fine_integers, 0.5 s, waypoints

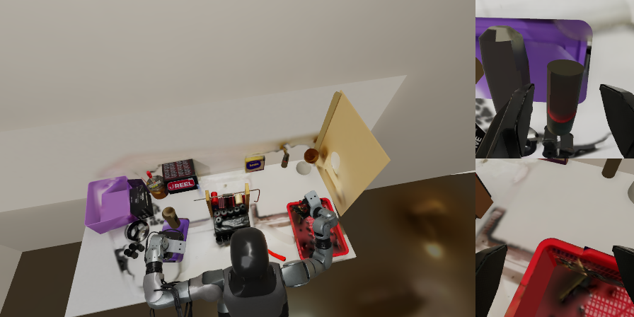R 309 -263 192, 71 35 -61, 41 -91 -4, 82. L 176 347 99, 5 -2 -100, -99 14 -6, 54. Camera -132 45 1238, 56 -3 -83, -8 -100 -2
30928,-26262,19212,-25783,-5323,-12566,8180,17649,34692,9914,-20350,23537,-760,5442

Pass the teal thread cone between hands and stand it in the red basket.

30928,-26261,19216,-25783,-5325,-12567,8180,18010,36215,8237,-19922,23364,-204,5513
